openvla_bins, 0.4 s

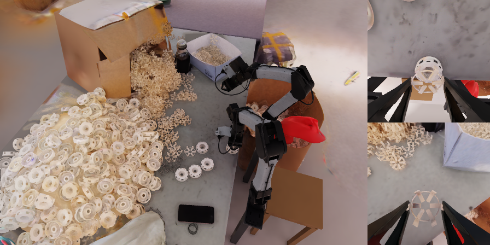R 250 -217 1479, -39 17 91, 73 -54 42, 63. L 262 111 1322, 1 62 78, 20 -77 61, 62. Camera 1162, 0 -62 -79

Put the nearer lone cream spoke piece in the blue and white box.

140 44 158 130 149 158 127 128 128 128 128 128 128 127
